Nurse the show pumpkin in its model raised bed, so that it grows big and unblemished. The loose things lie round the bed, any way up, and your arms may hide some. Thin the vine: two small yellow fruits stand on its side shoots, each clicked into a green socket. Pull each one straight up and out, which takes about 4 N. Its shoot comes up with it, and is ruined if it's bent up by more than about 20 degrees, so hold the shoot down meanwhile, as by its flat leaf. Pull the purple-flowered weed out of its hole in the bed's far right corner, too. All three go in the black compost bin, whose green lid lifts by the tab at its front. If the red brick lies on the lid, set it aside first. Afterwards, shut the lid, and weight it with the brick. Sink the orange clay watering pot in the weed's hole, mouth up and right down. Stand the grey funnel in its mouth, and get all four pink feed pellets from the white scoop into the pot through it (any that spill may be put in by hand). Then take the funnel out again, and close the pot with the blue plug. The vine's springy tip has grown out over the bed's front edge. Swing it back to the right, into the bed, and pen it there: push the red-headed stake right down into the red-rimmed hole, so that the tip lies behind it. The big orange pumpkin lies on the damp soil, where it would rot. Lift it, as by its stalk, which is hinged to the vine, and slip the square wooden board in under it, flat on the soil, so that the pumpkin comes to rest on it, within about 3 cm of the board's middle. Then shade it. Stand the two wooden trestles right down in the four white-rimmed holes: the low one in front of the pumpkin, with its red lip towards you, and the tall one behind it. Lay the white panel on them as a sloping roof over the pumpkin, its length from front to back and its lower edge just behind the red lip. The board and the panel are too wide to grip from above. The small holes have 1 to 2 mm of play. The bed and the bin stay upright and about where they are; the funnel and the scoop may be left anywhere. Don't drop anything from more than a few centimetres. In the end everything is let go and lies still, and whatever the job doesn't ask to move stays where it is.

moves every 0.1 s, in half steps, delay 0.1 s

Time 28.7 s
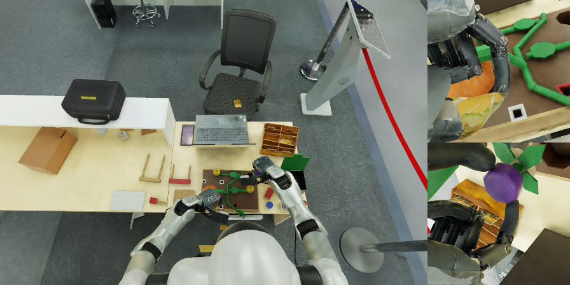C563 R558785354503600505455497589033e601753275 L507790309531592475450493414000e429759254

R568486491502502491490
R570490489500502492490
R572494488498504492490
R544496494
R543498492501502496490
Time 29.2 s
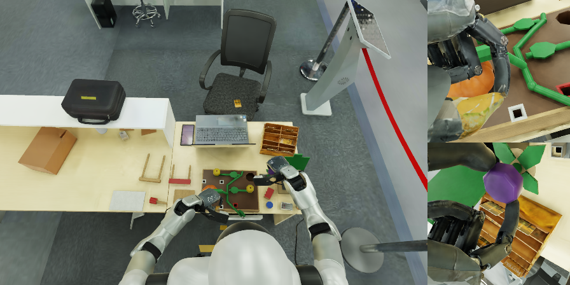C563 R578781352511599505458500591033e614750272 L507790309531592475450493414000e429759254

R557496488501502496490
R574496490498504494490
R543498492
R543500492498502494490
R557504488498502494490
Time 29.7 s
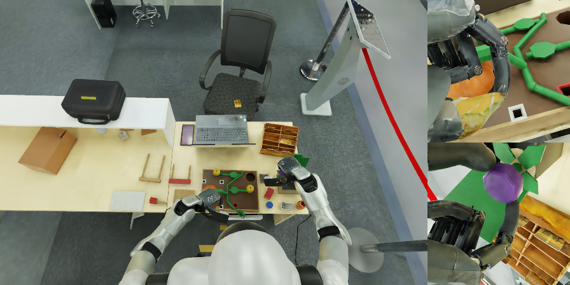C563 R591780350515599505460502592033e622748269 L507790309531592475450493414000e429759254

R572504488500506494490
R557512490498506494490
R545522490496506493490
R527546492496504495490
R513566496499504496490
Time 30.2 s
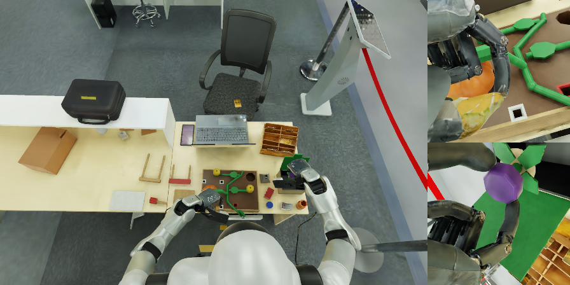C563 R605783348521598503464505593033e627746265 L507790309531592475450493414000e429759254

R502574493
R496568493
R496556495
R495538497
R495532497
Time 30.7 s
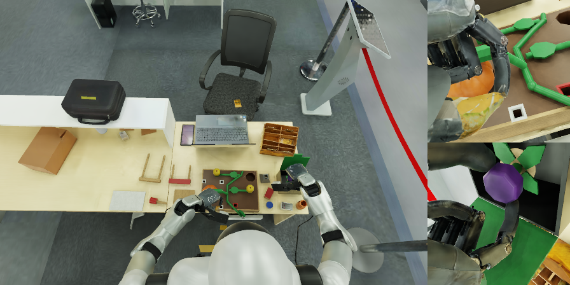C563 R607798348522598502466505594033e625749263 L507790309531592475450493414000e429759254

R497530497
R497526497
R497522497
R495518497
R495516497
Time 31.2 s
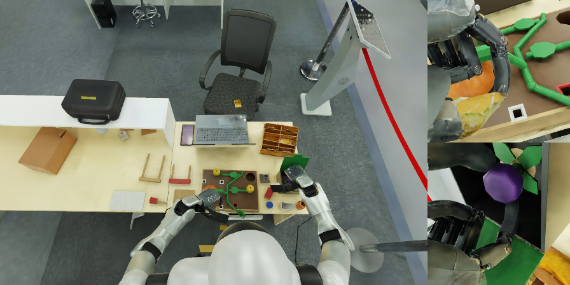C563 R607803348522598502466505594033e623751263 L507790309531592475450493414000e429759254

R495516497
R497516497
R497516497
R497510497
R495506497
